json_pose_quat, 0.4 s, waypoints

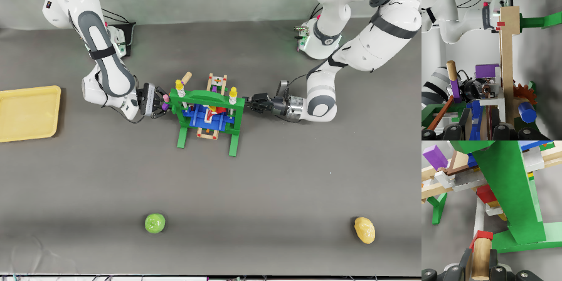R 340 -166 89, -13 74 -66, 92 -16 -36, 19. L 343 142 120, -17 -99 0, 1 0 -100, 22. Camera 827 39 1061, -32 -4 -95, 0 100 -4
{"right": {"position": [0.340, -0.166, 0.089], "rotation": [0.372, -0.739, -0.531, -0.181], "gripper": 0.019}, "left": {"position": [0.343, 0.142, 0.120], "rotation": [0.056, -0.066, -0.703, 0.706], "gripper": 0.022}}

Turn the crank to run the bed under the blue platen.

{"right": {"position": [0.354, -0.167, 0.053], "rotation": [0.366, -0.739, -0.534, -0.187], "gripper": 0.000}, "left": {"position": [0.342, 0.142, 0.120]}}
